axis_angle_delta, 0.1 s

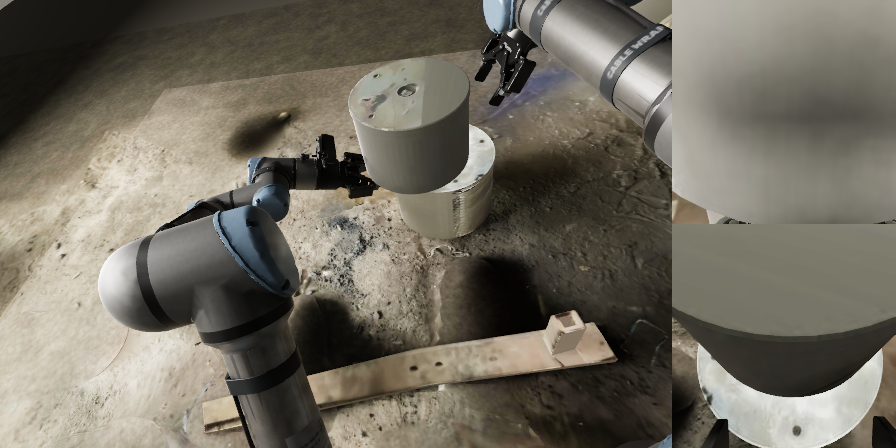R 678 -295 320, 3 50 -87, 100 -7 -1, 88. L 692 -60 161, -6 -94 -34, -100 6 1, 56. Camera -2 0 848, 65 9 -76, -15 -96 -24

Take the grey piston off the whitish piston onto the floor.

right position: 0.0 0.0 0.0
left position: 0.1 0.0 0.8; rotation: 0.07 -0.99 0.08 0.2; gripper: 5.6
